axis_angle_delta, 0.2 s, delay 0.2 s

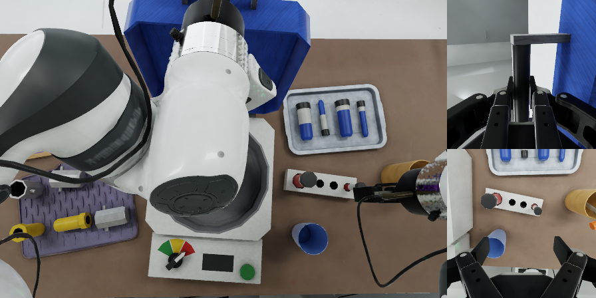R 448 -318 271, 0 0 -100, 7 -100 0, 88. L 755 7 483, 92 -7 -39, -39 3 -92, 20. Camera 444 9 851, 16 -2 -99, 0 -100 2

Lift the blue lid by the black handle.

right position: 0.0 0.0 0.0; rotation: -0.81 -0.22 -0.55 0.1
left position: 0.0 0.3 -0.4; rotation: -0.13 0.76 0.64 0.6; gripper: 4.2
